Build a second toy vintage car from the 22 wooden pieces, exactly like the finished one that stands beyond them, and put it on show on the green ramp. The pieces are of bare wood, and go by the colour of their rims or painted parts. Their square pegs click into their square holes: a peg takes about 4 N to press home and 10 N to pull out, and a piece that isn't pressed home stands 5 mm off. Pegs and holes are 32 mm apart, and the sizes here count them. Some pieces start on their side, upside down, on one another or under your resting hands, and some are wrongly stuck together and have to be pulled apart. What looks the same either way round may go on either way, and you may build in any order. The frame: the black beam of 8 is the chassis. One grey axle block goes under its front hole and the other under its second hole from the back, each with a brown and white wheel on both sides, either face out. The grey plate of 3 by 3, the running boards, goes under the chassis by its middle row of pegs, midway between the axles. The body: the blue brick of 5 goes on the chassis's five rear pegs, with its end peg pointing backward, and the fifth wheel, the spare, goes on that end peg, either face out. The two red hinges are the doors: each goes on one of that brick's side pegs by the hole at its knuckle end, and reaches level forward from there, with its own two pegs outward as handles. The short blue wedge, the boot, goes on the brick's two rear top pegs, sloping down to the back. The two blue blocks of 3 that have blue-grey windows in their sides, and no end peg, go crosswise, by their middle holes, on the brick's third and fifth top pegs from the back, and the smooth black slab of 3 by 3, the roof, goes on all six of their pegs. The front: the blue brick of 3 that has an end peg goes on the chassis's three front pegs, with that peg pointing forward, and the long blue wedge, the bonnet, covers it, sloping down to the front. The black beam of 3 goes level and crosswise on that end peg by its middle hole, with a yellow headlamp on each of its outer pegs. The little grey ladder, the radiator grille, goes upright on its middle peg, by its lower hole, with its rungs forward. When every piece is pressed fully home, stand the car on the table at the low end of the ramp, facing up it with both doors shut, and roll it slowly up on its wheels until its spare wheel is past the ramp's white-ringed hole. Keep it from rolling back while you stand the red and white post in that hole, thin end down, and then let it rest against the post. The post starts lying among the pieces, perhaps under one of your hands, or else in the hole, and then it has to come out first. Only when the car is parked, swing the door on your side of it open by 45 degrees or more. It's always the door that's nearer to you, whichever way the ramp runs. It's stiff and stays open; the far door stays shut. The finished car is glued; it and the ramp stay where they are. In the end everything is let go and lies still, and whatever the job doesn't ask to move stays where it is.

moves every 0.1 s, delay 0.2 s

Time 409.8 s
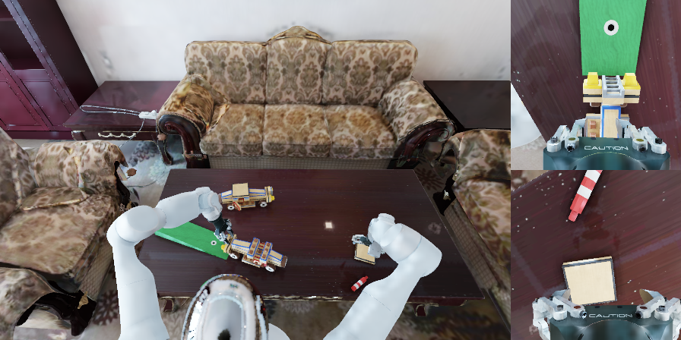C545 R626797403508597525410496544100e595657328 L464783409530595488536500593042e403662352

R507518507
R500510506e501513502
R499503504
R500499503
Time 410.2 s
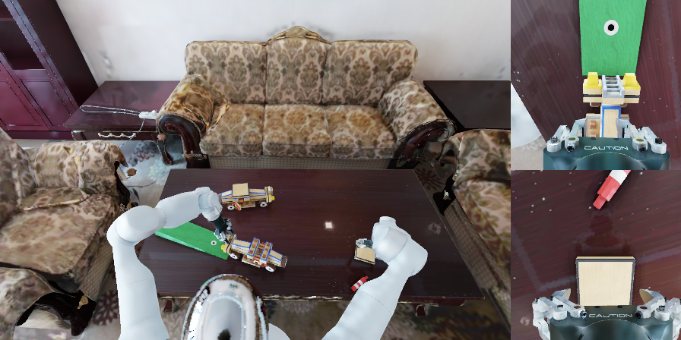C545 R631805404509597524406500534100e594667332 L464783409530595488536500593042e403662352

R499499502
R499499502
R499499502
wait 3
R501505502
R501509502
R500511501
